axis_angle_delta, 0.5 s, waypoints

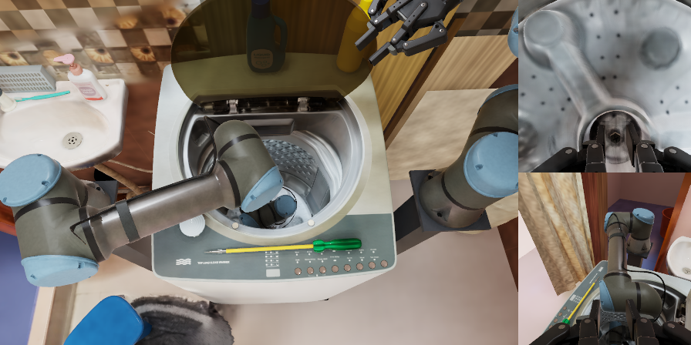R 119 -173 399, -39 72 -57, 88 47 0, 32. L 120 -17 -587, 11 19 -97, 87 -50 0, 25. Camera -274 5 824, 40 1 -92, -3 -100 -2

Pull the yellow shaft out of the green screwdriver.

right position: 0.0 0.0 0.0; gripper: 3.2
left position: 0.0 0.0 2.7; rotation: -0.09 -0.17 0.98 0.1; gripper: 4.8
